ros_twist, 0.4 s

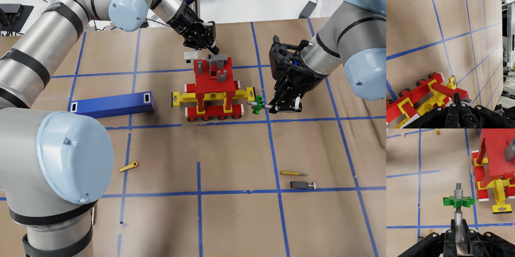R 496 -212 209, -11 32 -94, 99 -5 -13, 15. L 709 -69 199, -23 -67 -71, -22 -67 71, 0. Camera 178 -25 797, 41 4 -91, -2 -100 -6

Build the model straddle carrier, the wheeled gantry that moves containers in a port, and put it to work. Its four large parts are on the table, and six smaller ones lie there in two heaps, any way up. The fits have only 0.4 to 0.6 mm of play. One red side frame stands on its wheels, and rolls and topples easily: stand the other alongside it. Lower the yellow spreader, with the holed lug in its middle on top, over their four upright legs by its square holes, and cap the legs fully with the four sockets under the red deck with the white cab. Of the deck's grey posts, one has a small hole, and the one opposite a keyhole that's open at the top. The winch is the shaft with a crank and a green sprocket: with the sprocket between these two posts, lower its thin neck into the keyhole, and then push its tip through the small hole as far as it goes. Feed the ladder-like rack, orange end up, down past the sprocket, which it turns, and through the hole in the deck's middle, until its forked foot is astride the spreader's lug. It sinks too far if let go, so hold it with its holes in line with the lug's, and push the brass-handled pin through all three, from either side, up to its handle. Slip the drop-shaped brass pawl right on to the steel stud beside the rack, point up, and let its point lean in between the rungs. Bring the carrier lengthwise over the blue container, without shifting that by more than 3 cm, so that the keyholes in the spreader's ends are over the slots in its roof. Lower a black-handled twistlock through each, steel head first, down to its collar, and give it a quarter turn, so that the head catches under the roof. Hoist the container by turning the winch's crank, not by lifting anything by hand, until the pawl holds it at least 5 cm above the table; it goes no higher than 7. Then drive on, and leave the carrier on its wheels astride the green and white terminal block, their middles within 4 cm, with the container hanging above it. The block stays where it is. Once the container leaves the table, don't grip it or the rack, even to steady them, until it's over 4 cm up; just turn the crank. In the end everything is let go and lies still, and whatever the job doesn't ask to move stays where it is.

right_twist: {linear: {x: 0.068, y: 0.117, z: 0.092}, angular: {x: 0.04, y: 0.38, z: -1.18}}
right_gripper: {position: 0.000}
left_twist: {linear: {x: 0.000, y: 0.000, z: 0.000}, angular: {x: 0.00, y: 0.00, z: 0.00}}
left_gripper: {position: 0.000}
